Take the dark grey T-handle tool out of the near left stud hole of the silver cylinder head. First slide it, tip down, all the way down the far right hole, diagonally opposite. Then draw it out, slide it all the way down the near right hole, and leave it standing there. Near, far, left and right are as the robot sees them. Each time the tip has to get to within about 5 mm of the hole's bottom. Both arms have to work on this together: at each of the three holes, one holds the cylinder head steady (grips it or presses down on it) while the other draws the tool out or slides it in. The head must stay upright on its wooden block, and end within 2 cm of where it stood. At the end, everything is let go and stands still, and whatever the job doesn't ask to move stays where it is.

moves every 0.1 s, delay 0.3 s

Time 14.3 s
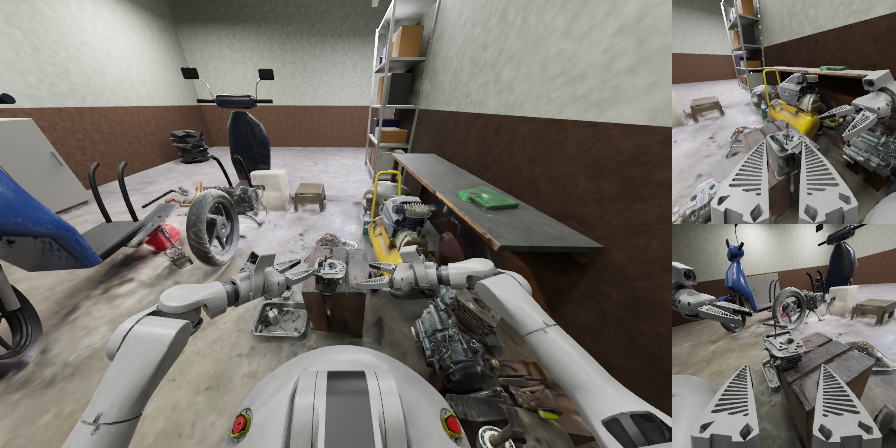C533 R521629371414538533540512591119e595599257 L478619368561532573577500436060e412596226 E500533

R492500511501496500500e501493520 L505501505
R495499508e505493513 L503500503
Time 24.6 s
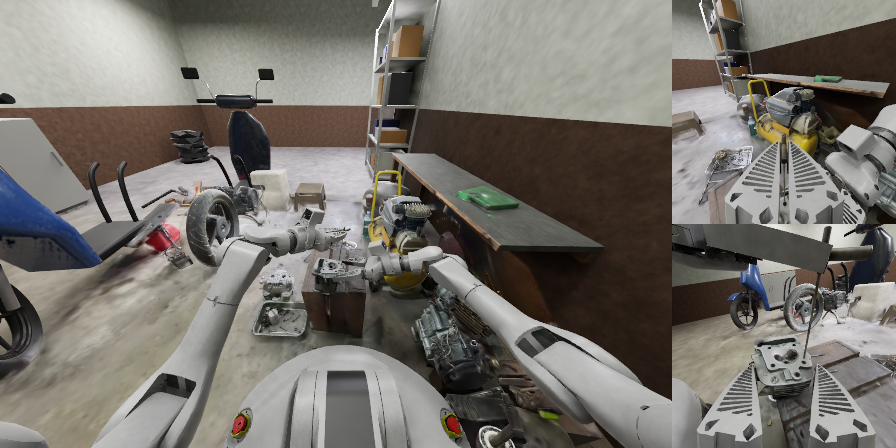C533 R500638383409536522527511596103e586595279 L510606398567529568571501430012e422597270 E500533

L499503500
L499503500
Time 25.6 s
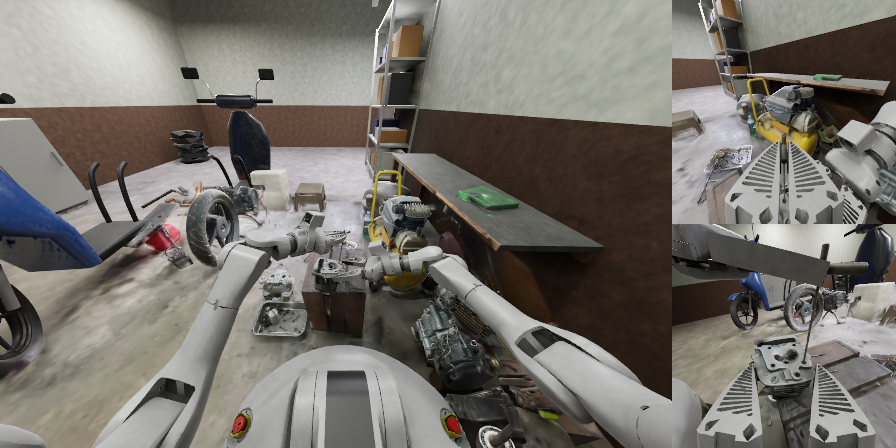C533 R500638383409536522527511596103e586595279 L510609398567529568571501430012e422598268 E500533

hold
L498505500
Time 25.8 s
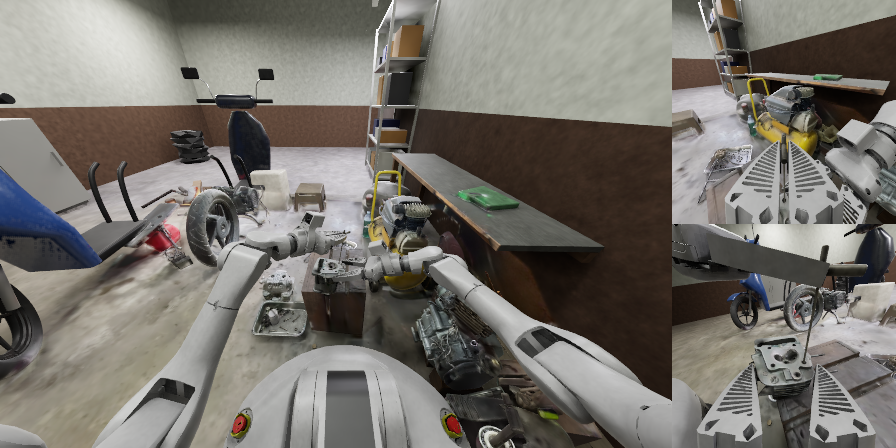C533 R500638383409536522527511596103e586595279 L510609398567529568571501430012e422598268 E500533

L498509499501500499490
L497516498
L495521497
L495526497
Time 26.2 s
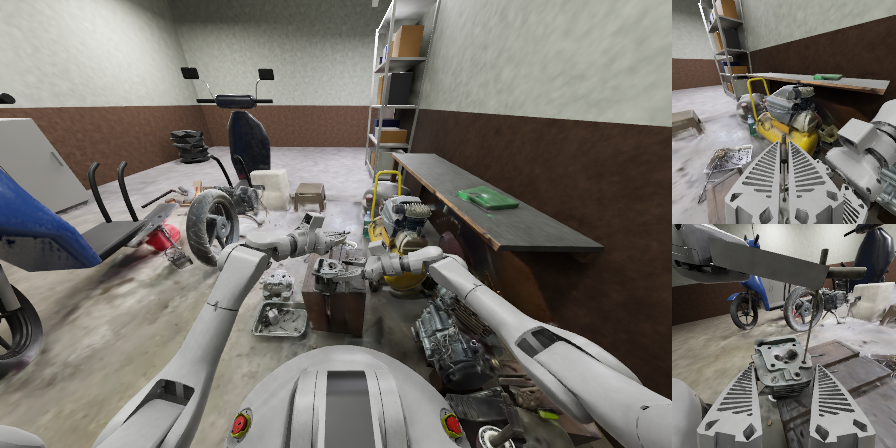C533 R500638383409536522527511596103e586595279 L510610398567529568571501429012e422598267 E500533

L495526497
L497518497
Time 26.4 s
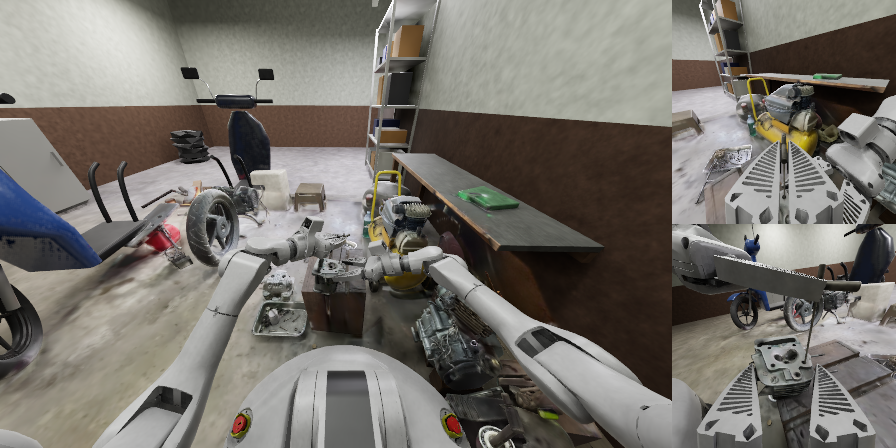C533 R500638383409536522527511596103e586595279 L510614397567528568571501429012e422599265 E500533

L498514497
L498514498
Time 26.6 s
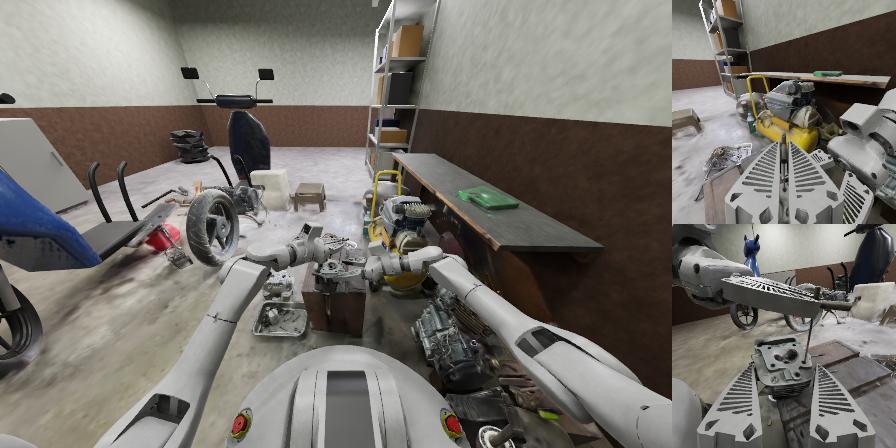C533 R500638383409536522527511596103e586595279 L509619397567528568571501429012e422599262 E500533

L497514498
L498510499
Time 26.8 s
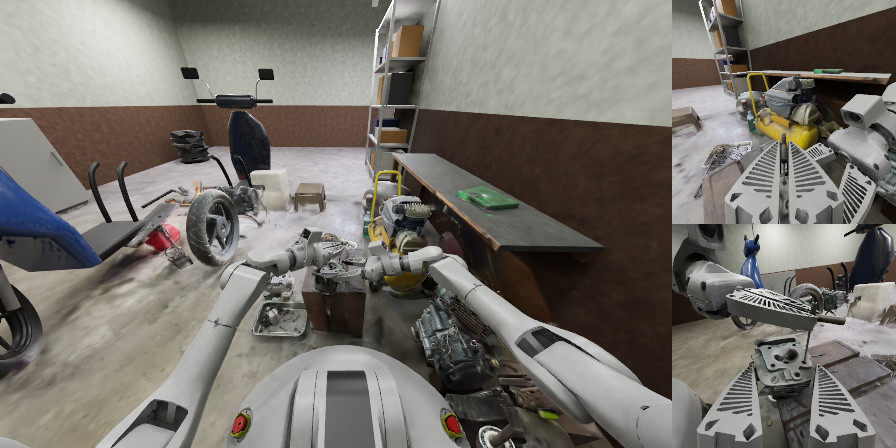C533 R500638383409536522527511596103e586595279 L509622396567528568571501429012e422600261 E500533

L499508499
L499507499
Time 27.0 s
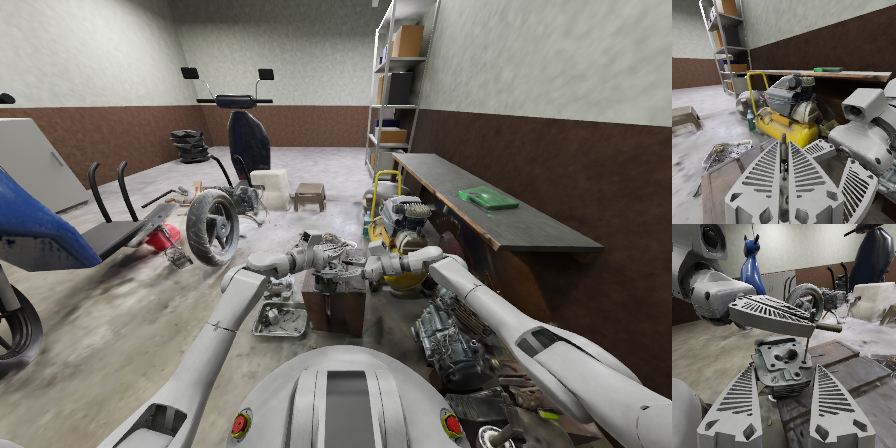C533 R500638383409536522527511596103e586595279 L508625396567528568571501429012e422600260 E500533

L499507499
L499506499
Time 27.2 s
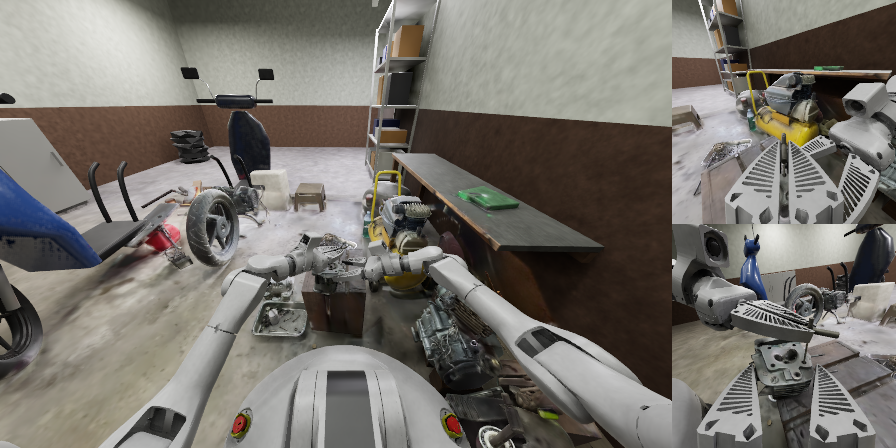C533 R500638383409536522527511596103e586595279 L508627396567528568571501430012e422600259 E500533

L499504500
L500504500
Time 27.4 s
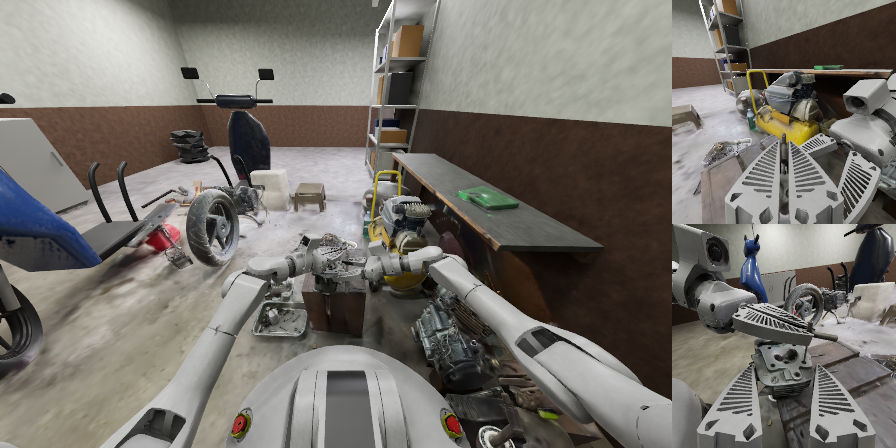C533 R500638383409536522527511596103e586595279 L507628396567528568571501430012e422600259 E500533

L500505499
L500504499
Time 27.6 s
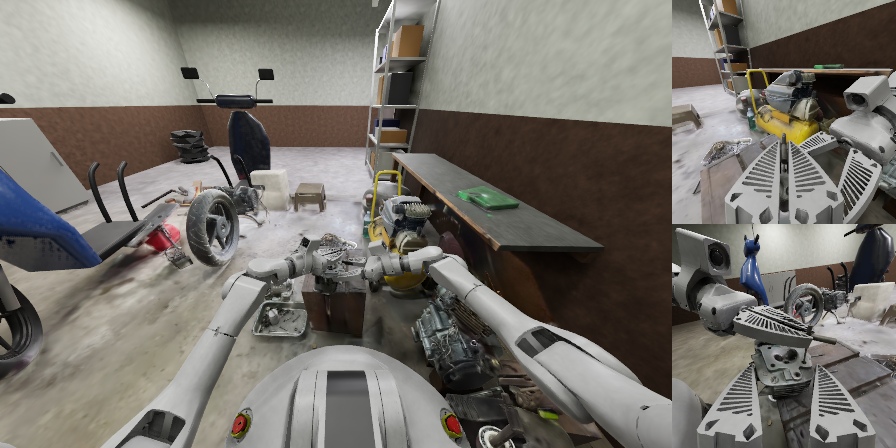C533 R500638383409536522527511596103e586595279 L507629396567528568571501430012e422600259 E500533

L500502499
hold
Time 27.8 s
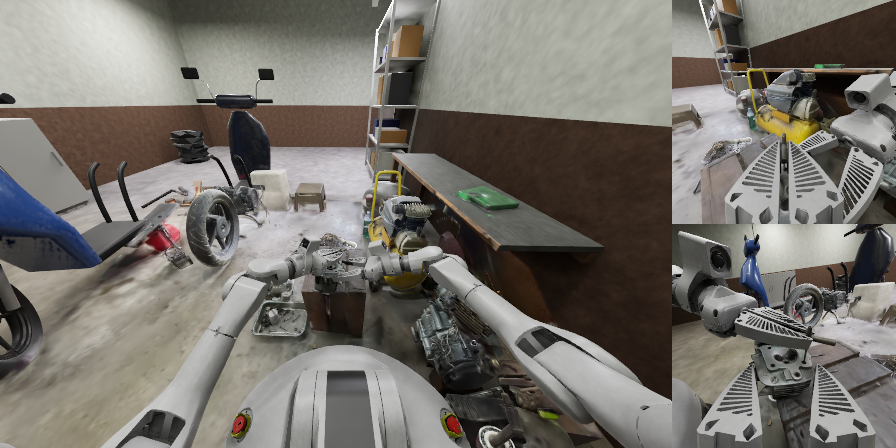C533 R500638383409536522527511596103e586595279 L507630396567528568571501430012e422600258 E500533

hold
hold
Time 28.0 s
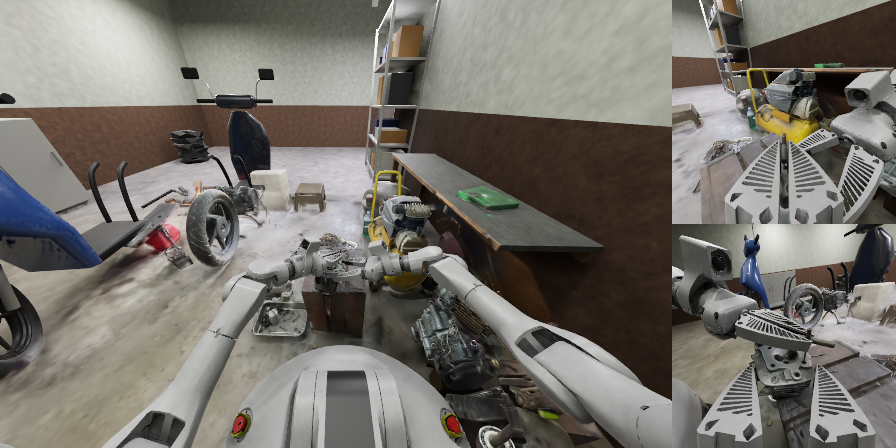C533 R500638383409536522527511596103e586595279 L507630395567528568571501430012e422600258 E500533

hold
L501496501
L501493501500500499490
L502486502
L502479503
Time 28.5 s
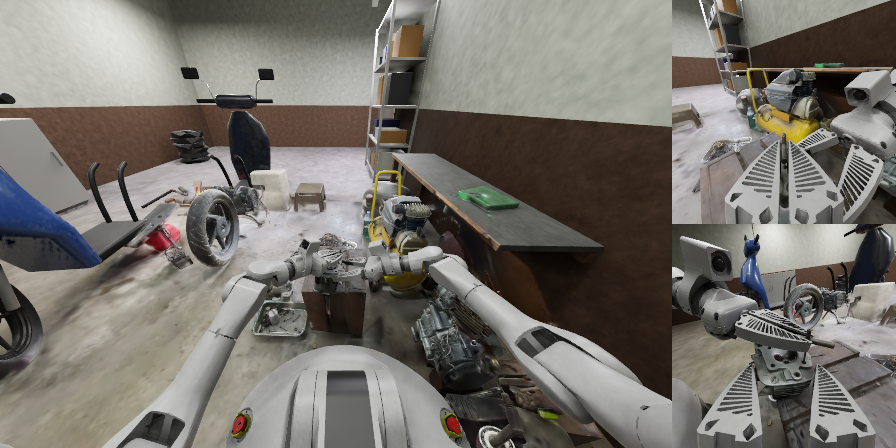C533 R500638383409536522527511596103e586595279 L507630395567528568571501430012e422600258 E500533

L503471505
L504468505
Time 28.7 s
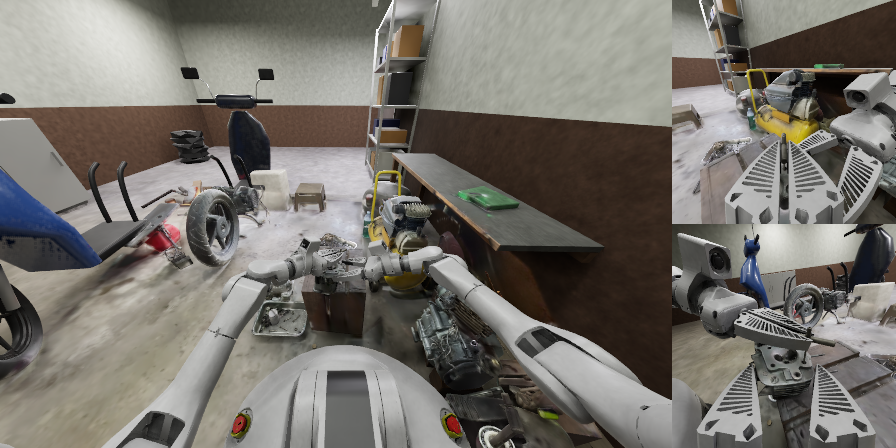C533 R500638383409536522527511596103e586595279 L507629395567528568571501430012e422600259 E500533

L504465505
L505464505
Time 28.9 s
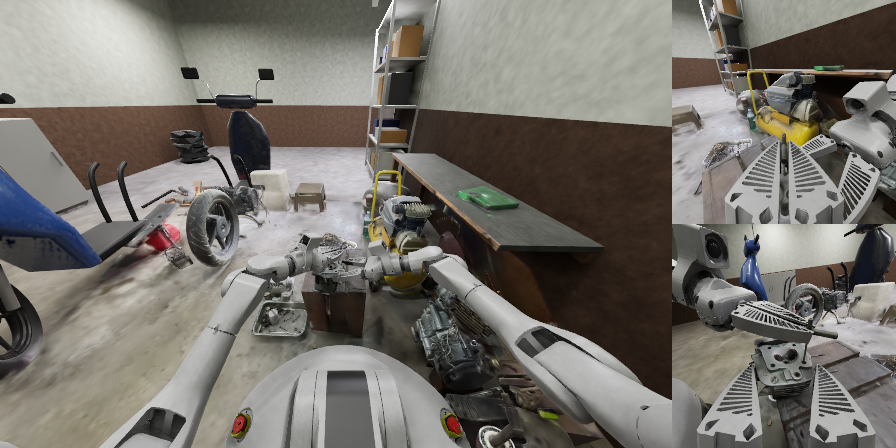C533 R500638383409536522527511596103e586595279 L508622396567528569571501430012e422600261 E500533

L505465505
L505466505
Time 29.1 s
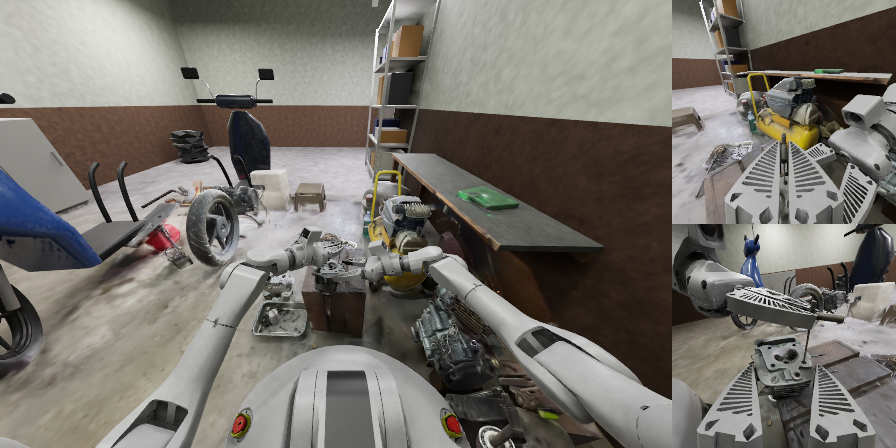C533 R500638383409536522527511596103e586595279 L508616397567528569571501430012e422599264 E500533

L504471502
L503475499
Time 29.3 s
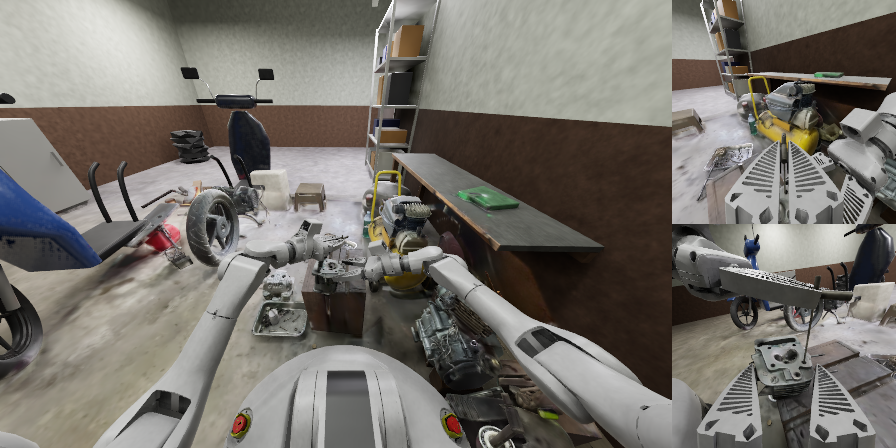C533 R500638383409536522527511596103e586595279 L509610398567528569571501430012e422598267 E500533

L500480488
L498482479
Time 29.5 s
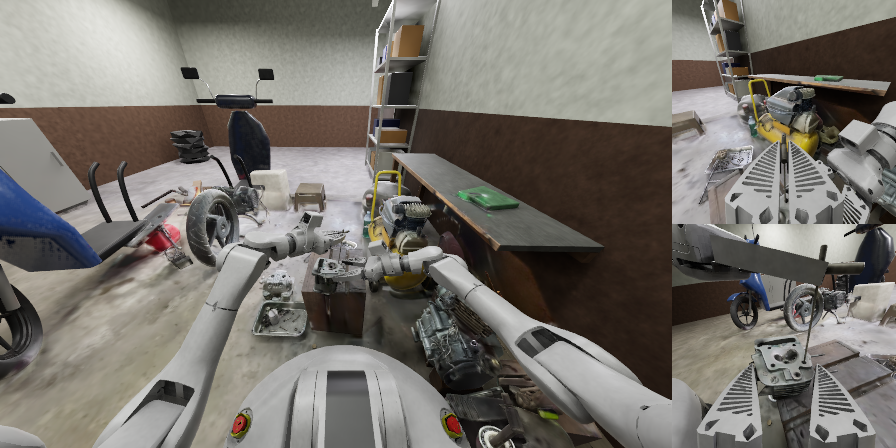C533 R500638383409536522527511596103e586595279 L510606399567528569571502430012e422598269 E500533

L497491475
L496499477
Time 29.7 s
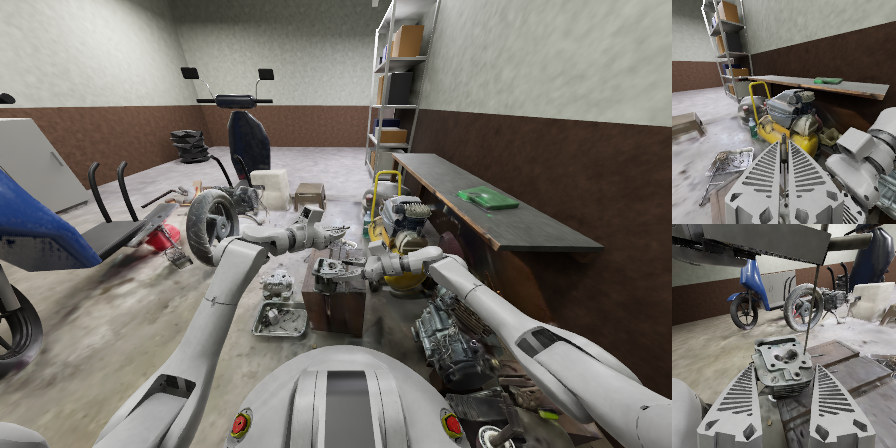C533 R500638383409536522527511596103e586595279 L509600396567527569571502430012e422597269 E500533

L497502480
L499502487
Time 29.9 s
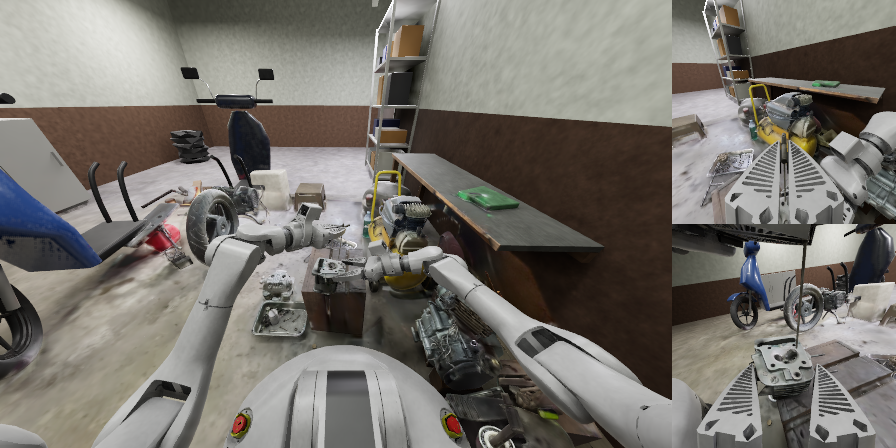C533 R500638383409536522527511596103e586595279 L509598393567527569571502430012e422598267 E500533

L499505490
L499507491
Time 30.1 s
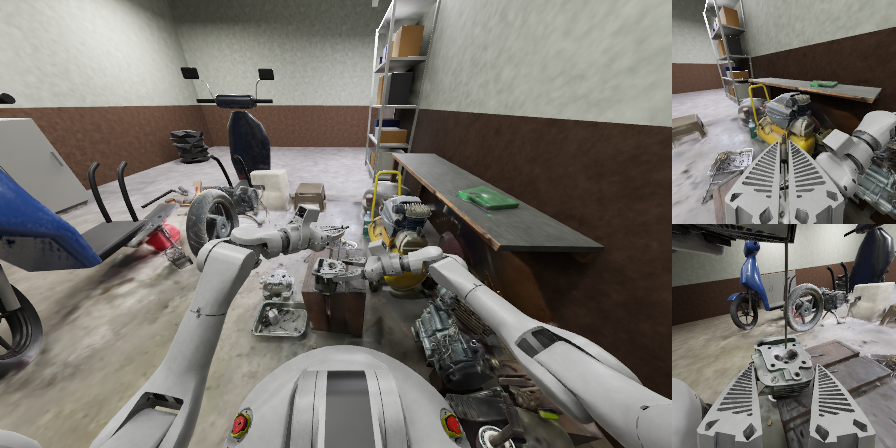C533 R500638383409536522527511596103e586595279 L508598389567527569571502430012e421599264 E500533

L500507492
L500503495
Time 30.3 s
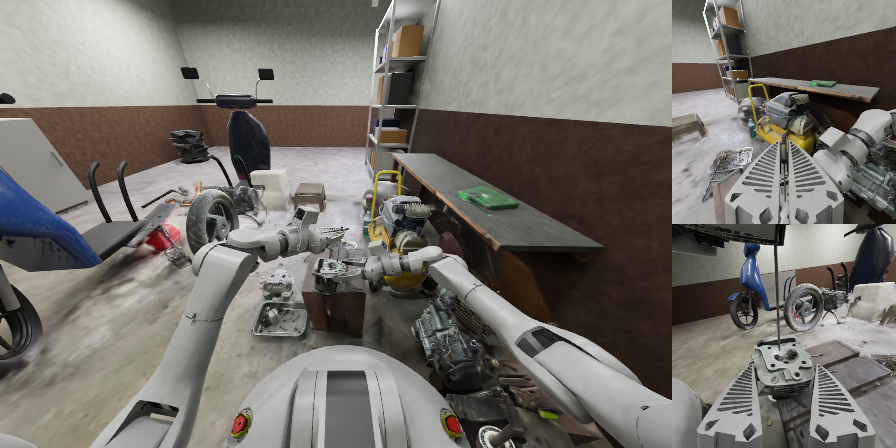C533 R500638383409536522527511596103e586595279 L507599388567528569571501430012e421599262 E500533

L500502497
L500503498
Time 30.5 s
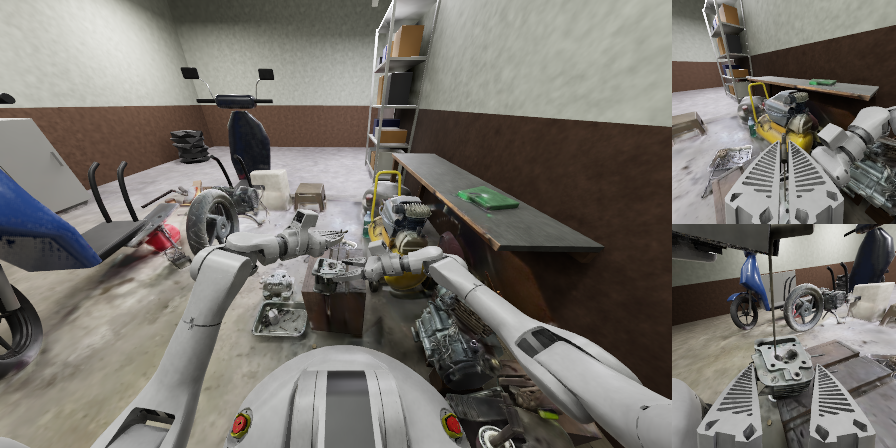C533 R500638383409536522527511596103e586595279 L507601386567528569571501430012e420599260 E500533

L500503499
L500503499
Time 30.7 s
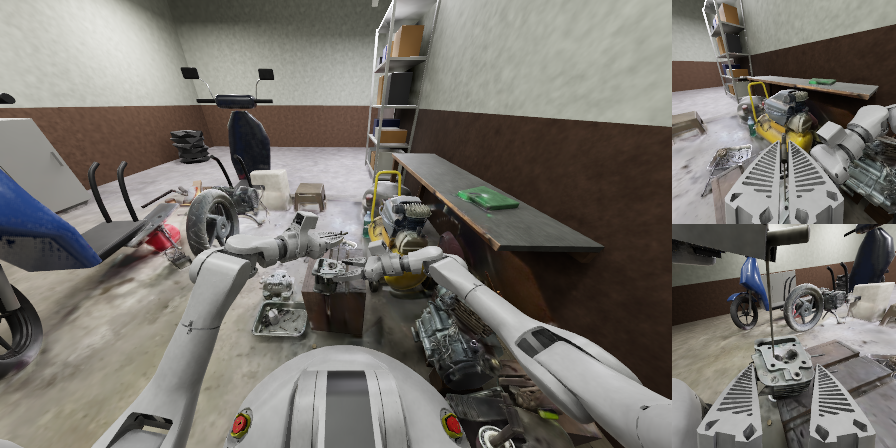C533 R500638383409536522527511596103e586595279 L507601386567528569571501430012e420600259 E500533

L500503499
L500503499
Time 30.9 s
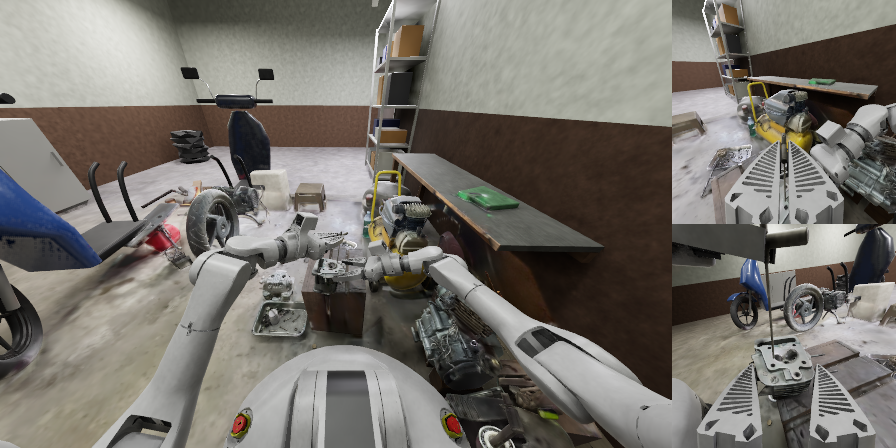C533 R500638383409536522527511596103e586595279 L507602386567528569571501430012e420600259 E500533

L500503499
L500502499
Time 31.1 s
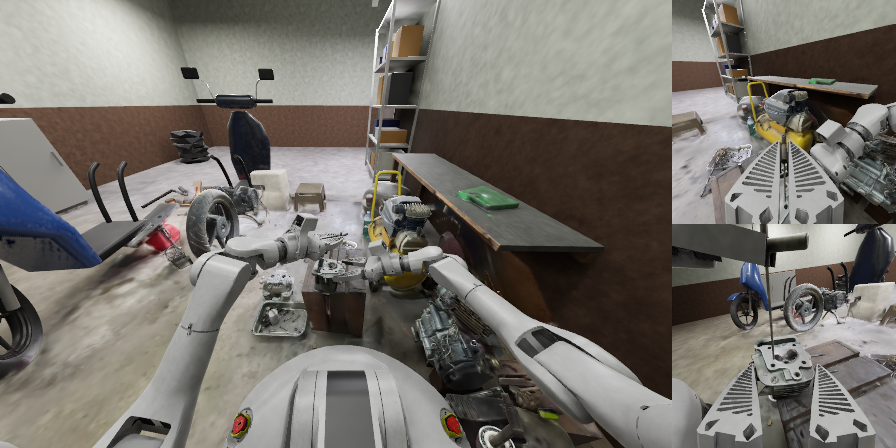C533 R500638383409536522527511596103e586595279 L507603386567528569571501430012e420600258 E500533

hold
hold
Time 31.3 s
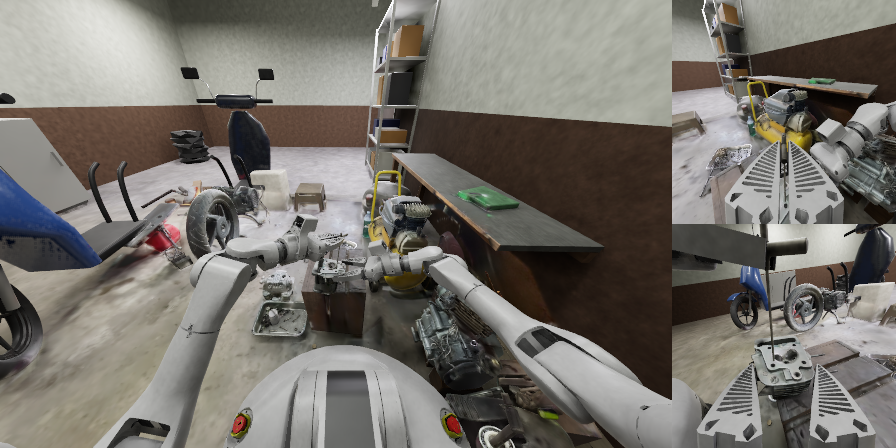C533 R500638383409536522527511596103e586595279 L507603385567528569571501430012e420600258 E500533

hold
L498501500
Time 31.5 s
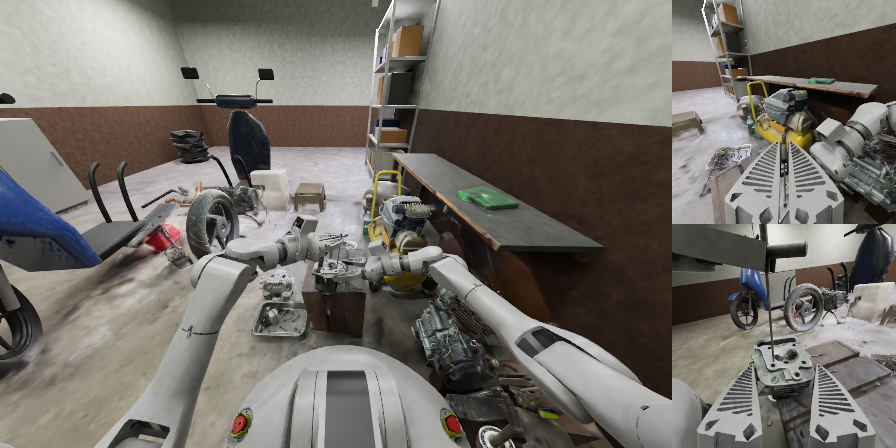C533 R500638383409536522527511596103e586595279 L507603385567528568571501430012e420600258 E500533

L497502499
L499502499
L500502499
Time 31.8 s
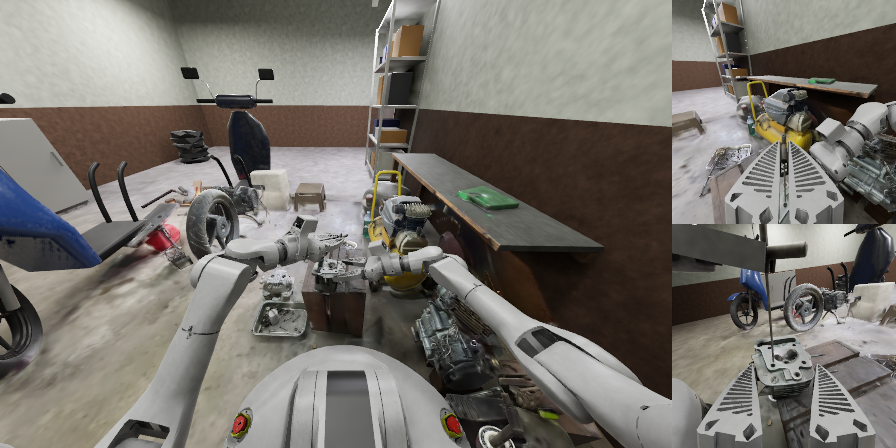C533 R500638383409536522527511596103e586595279 L507604385567528569571501430012e420600257 E500533

L500503499
L500503499
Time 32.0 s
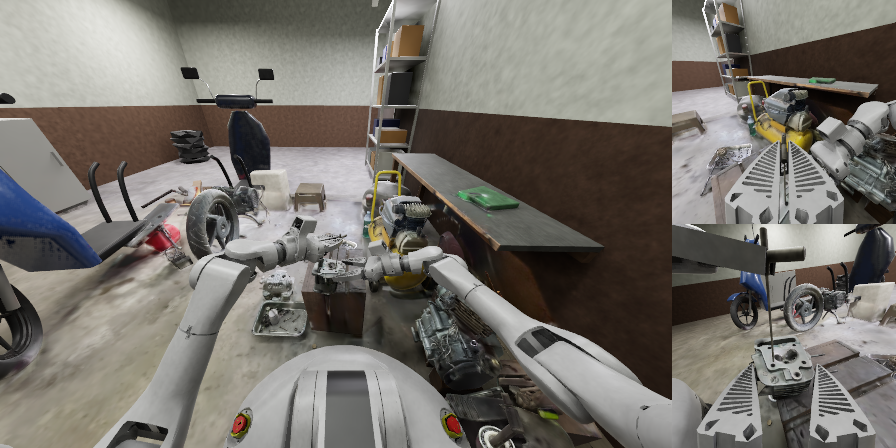C533 R500638383409536522527511596103e586595279 L506604385567528569571501430012e420600257 E500533

L500503499
L500502499
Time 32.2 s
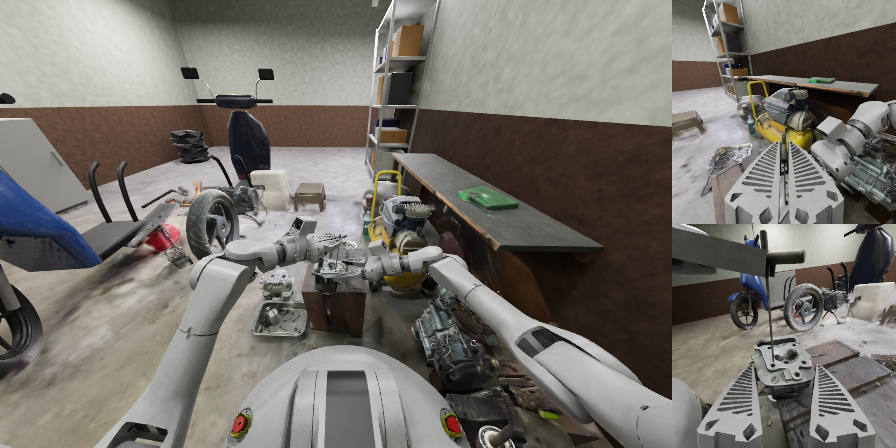C533 R500638383409536522527511596103e586595279 L506605385567528569571501430012e420600257 E500533

L500502499
L500503499
